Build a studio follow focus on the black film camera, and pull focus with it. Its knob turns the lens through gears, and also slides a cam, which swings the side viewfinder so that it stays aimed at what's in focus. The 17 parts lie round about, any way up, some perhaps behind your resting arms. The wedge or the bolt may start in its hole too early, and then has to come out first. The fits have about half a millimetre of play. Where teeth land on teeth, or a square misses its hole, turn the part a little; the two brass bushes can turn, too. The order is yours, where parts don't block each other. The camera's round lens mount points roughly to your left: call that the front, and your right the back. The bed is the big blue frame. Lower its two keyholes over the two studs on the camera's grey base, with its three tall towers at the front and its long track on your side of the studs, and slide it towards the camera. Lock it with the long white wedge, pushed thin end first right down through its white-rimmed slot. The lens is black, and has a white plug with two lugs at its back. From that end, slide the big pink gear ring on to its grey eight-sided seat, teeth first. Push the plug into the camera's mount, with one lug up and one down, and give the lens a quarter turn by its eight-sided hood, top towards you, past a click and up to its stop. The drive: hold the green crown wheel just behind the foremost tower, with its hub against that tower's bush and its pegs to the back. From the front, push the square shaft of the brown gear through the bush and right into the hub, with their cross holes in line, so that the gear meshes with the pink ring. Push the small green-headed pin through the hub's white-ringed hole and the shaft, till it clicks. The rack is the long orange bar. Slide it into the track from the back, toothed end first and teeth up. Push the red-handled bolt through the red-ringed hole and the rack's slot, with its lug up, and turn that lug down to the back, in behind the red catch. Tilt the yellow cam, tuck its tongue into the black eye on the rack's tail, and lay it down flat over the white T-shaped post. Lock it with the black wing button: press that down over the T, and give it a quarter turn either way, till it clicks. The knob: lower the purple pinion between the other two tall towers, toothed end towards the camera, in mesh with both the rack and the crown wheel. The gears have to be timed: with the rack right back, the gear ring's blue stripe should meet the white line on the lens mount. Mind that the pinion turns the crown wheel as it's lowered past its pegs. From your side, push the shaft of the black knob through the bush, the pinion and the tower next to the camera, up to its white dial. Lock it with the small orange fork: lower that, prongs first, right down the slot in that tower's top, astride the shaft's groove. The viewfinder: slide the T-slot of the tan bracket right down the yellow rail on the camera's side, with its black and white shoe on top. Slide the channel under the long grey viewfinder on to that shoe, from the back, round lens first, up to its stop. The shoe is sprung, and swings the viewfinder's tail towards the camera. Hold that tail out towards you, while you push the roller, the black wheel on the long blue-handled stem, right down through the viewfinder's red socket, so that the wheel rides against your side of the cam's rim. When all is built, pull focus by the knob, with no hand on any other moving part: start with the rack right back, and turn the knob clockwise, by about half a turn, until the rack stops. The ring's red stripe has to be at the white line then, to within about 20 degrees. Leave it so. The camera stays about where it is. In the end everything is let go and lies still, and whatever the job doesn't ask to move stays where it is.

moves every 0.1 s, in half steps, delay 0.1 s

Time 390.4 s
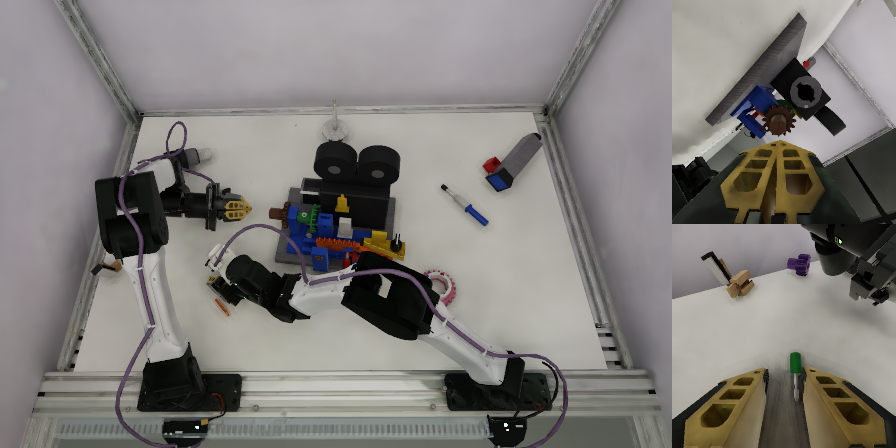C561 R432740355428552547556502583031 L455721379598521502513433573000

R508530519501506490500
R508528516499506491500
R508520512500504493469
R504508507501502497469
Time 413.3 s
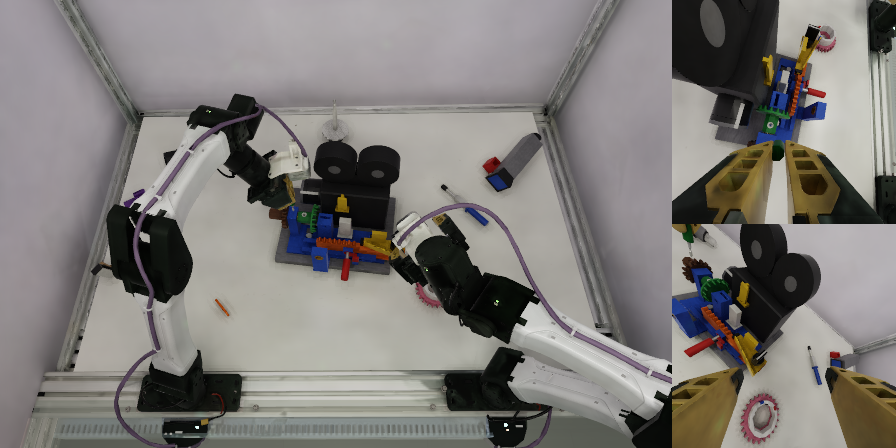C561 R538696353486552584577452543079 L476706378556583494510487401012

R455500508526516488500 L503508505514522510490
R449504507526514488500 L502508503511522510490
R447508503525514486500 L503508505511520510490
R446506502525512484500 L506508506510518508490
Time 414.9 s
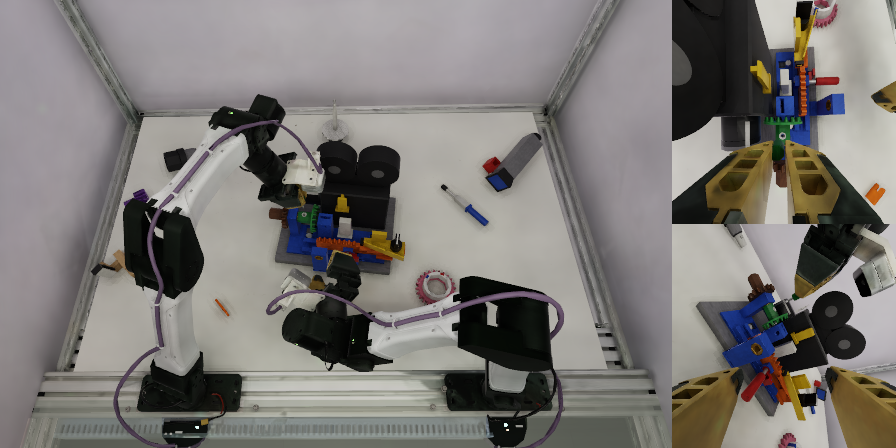C561 R495711346497524597548415522079 L481710382549587496487503401012

R454498499520508482500 L493520493495500503490
R468498502517510486500 L495520492495500503490
R478504503514508489500 L493520493495500503490
R485508503510508489500 L494516494495500503490
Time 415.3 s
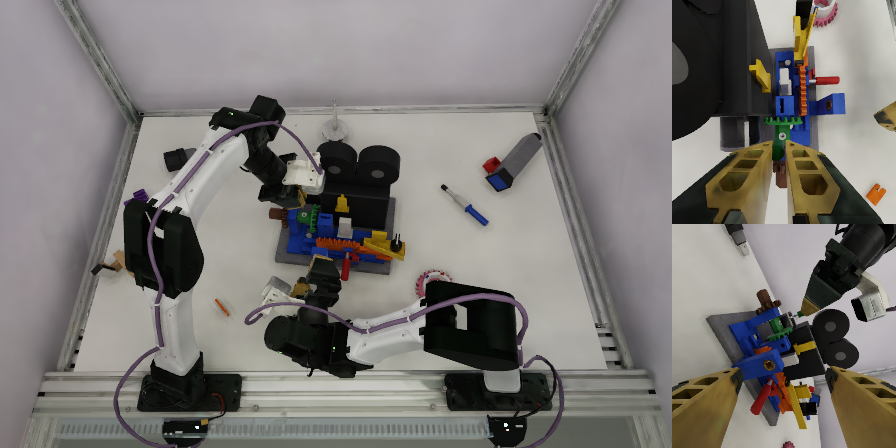C561 R487712345498518598543411517079 L481711381549587496487503401012

R487510502508508490500 L496510498
R486512500508508490500 L496508498
R487516499507506488500 L497504499
R488518500507506488500
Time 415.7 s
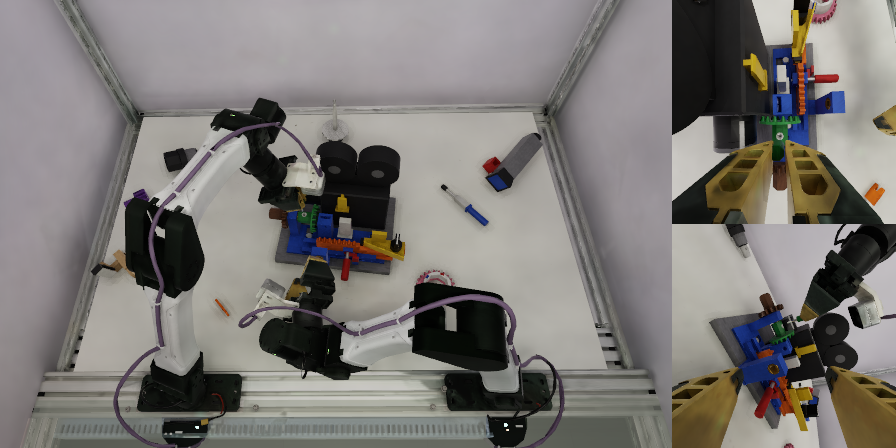C561 R485713345498516599542410515079 L481712381548587494487501401012

R489518502507506488500
R492510503506508491500
R495508503505508492500
R498504501506508494500
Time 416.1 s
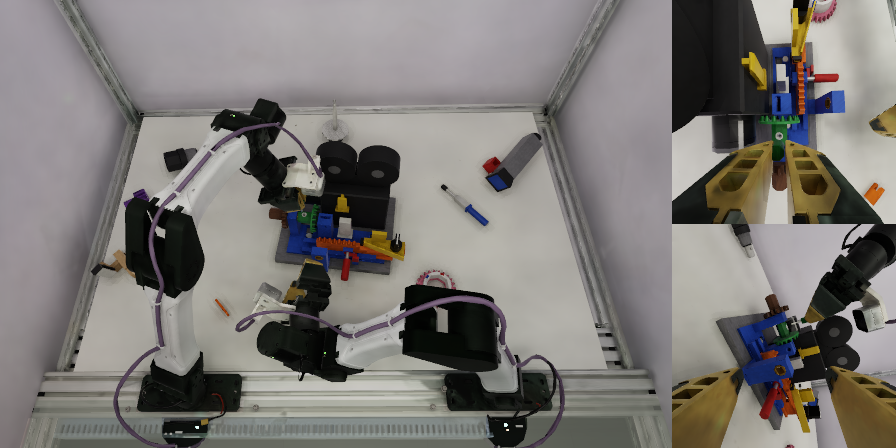C561 R483715344498516599540409515079 L480713381548587494487501401012

R502508503505508492500
R504510502503508491500
R504512502503508491500
R504510502503506491500
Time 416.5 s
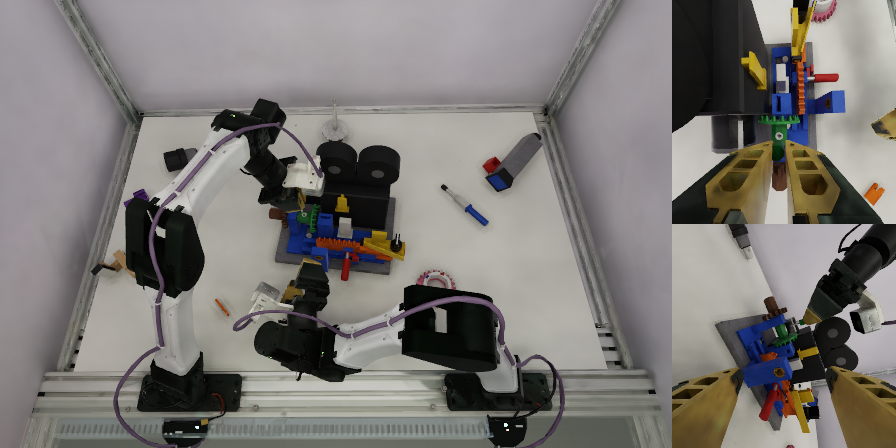C561 R482714344499515599540409514079 L480713381548587494487501401012

R506510501503504493500
R506504501
hold
hold
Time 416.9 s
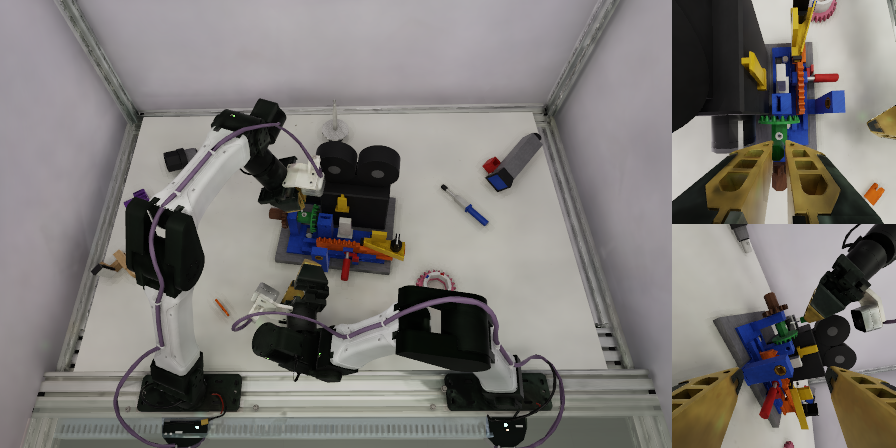C561 R483716345502514599538408512079 L480713381548587494487501401012

hold
hold
L504498502501500494490
L508498505501502487490
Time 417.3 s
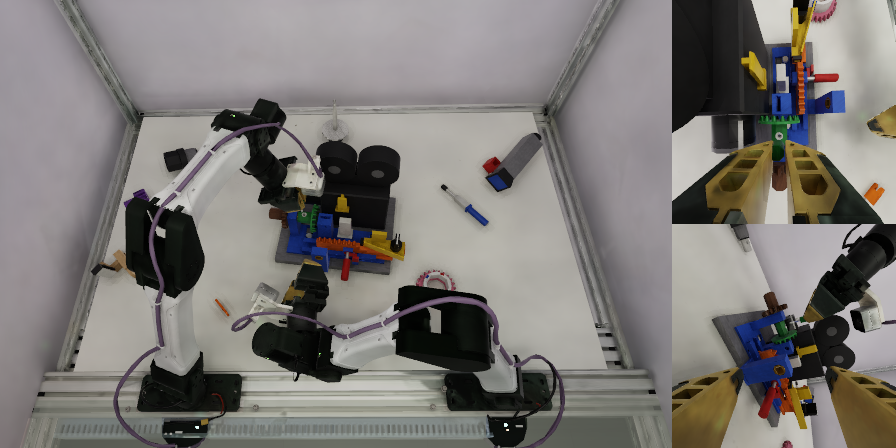C561 R483716345502513599537408512079 L480713381548587494486501401012

L507506503500502488490
L503512498498500489490
L500514493495500492490
L499512491493498493490
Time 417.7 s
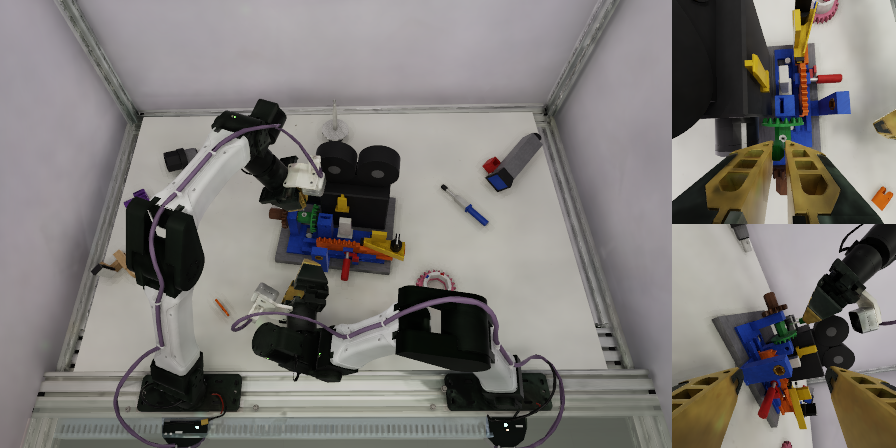C561 R483715345502513599537408512079 L481714382550587495485503401012

L499506491493498493490
L501506490493498493490
L501504490494498494490
L501502490494500494490
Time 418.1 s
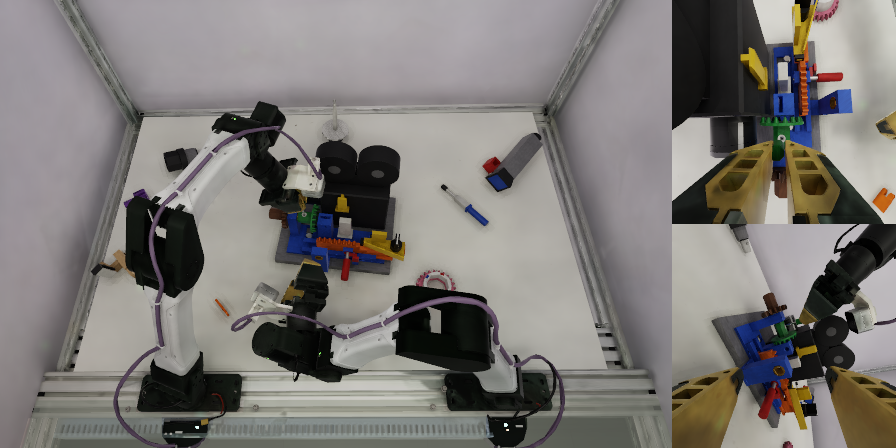C561 R483715345502513599537408512079 L481715381550587495486502401012

L501500490494500494490
L501502490494498494490
L500502493496498493490
L501502497
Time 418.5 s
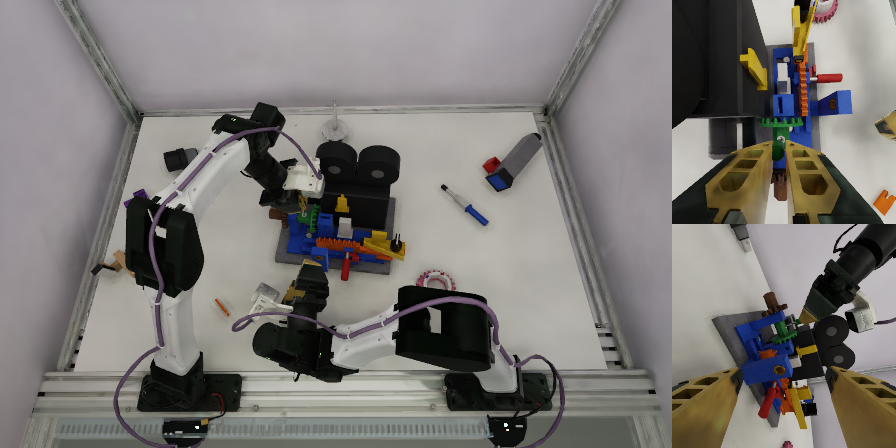C561 R483716345502513599537408512079 L481716381551586494486501401012

L503498501
L503498501
L502500499
L500500500
